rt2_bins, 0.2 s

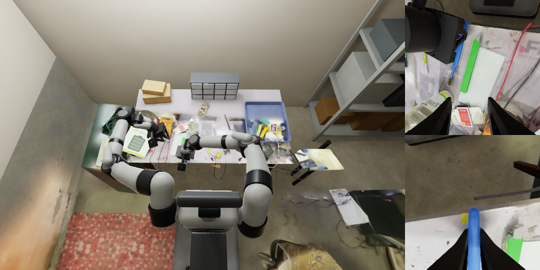R 352 121 13, 0 1 -100, 18 98 1, 11. L 411 228 145, -16 -50 -85, -14 86 -49, 37. Camera -122 11 1205, 46 1 -89, 1 -100 -1

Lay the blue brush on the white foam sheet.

0 129 128 133 127 128 128 255 128 122 130 127 128 128 146
